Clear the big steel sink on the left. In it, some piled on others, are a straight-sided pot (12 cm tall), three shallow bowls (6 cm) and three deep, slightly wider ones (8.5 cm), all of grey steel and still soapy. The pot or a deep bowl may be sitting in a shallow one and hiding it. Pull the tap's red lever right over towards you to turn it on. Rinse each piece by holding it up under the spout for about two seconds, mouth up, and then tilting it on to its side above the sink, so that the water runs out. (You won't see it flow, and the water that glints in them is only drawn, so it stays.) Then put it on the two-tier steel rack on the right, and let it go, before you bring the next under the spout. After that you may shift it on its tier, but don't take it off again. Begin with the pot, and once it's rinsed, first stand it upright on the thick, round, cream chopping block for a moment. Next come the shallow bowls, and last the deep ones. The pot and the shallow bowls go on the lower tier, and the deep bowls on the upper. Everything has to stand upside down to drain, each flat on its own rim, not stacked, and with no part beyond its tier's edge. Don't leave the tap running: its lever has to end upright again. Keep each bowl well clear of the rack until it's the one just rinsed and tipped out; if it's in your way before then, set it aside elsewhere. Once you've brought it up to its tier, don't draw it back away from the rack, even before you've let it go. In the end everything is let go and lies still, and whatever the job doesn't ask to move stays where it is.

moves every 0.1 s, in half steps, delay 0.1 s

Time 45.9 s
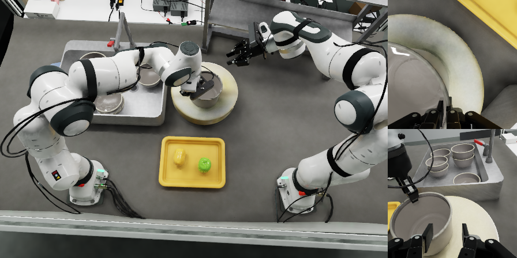C569 R545730428418557498503509600046e629641324 L504758396503600503420504441008e409647329

L506504500
L506504500
L506504500
L506504500
L506504500
L504504500
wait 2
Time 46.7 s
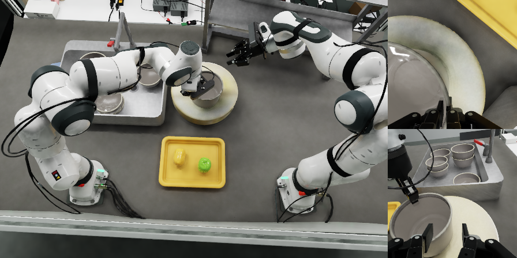C569 R545730428418557498503509600046e629641324 L505759396504600502420504441008e410648329

L498504498
L498504498
L498504498
L498504498
L498504498
L498504498
L498504498
L498504498500500502539
L498504498500500502539
L498504498500500502539
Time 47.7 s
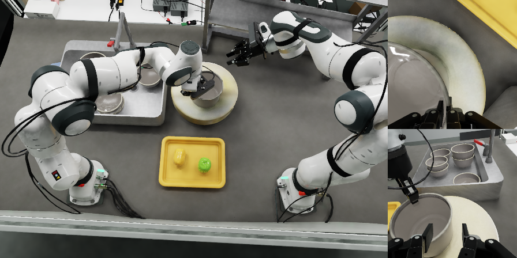C569 R545730428418557498503509600046e629641324 L505759396503600502420504441014e410648329

L498498500502500502527
L500484502502500500515
L500478504
L500476504
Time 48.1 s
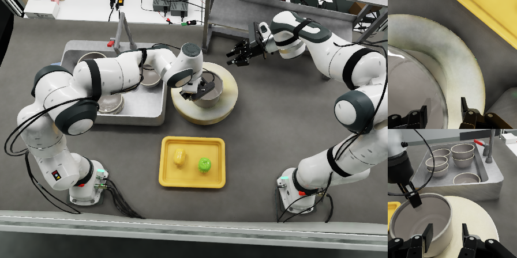C569 R545730428418557498503509600046e629641324 L505762395502600501419503441047e411649330

L498478502
L496480502
L496480502
L496480502
L496480502
L496480502
L496480502
L496482500
L490456497
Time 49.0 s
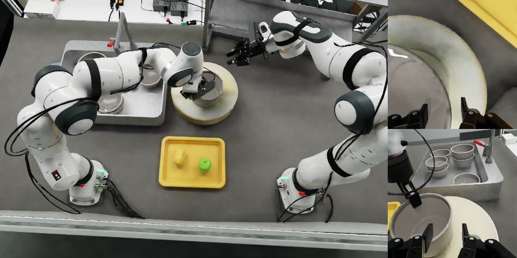C569 R545730428418557498503508600046e629641324 L506761396503600502419503441047e411649330

L486428495
L484422493
R476518497 L473416486
R452534497 L463418478
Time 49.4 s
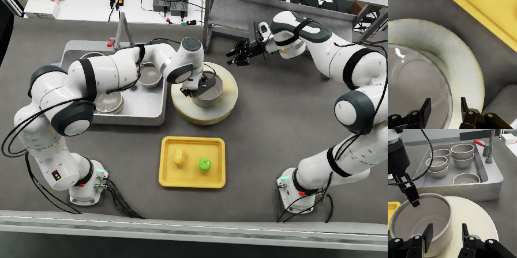C569 R545730428418557498503508600046e629641324 L506753396503600502419504441047e409647328

R442544496 L458432477
R428558496 L452438473
R424566499 L446444467
R432562502 L446454469
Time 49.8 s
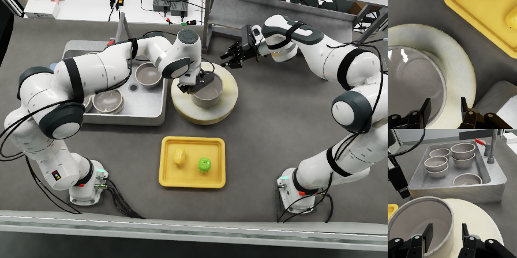C569 R536734426418557498504508600046e626642326 L503742393503600502419504441047e404643325

R430564508 L442464474502496500500
R429564512 L441472480
R445550515 L447484485
R447552517 L440502500504490500500
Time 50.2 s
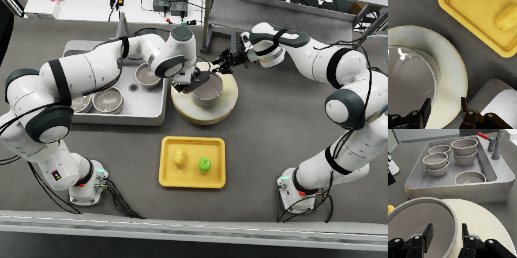C569 R527742424418558498504509599046e623645330 L498736391503600502420504441047e399640321

R447554517 L431516512504484500500
R453552519 L420532527506478498500
R457550517 L414542539508472496500
R461546516 L413548543510470495500
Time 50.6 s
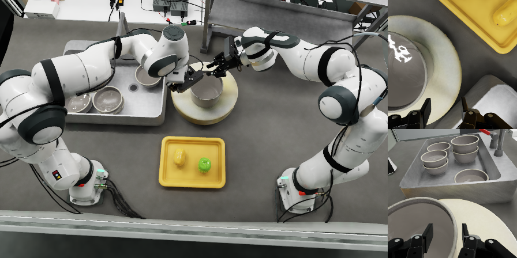C569 R521749424418558498504509599046e620648335 L490738393503600502423504436047e395639320

R469534518 L430536528510476497500
R477522517 L429534526510478497500
R485514517 L428534529510476497500
R489508515 L420538537512474497500
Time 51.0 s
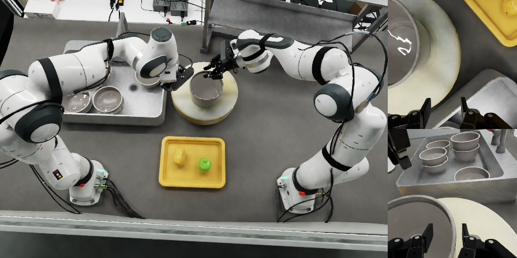C569 R518753424418558498504510599046e619650338 L481745399504600504431506427047e392638320

R489506513 L430530532512478497500
R489508513 L426532533512478499500
R489508513 L424532535512476499500
R491508513 L418538539512474499500
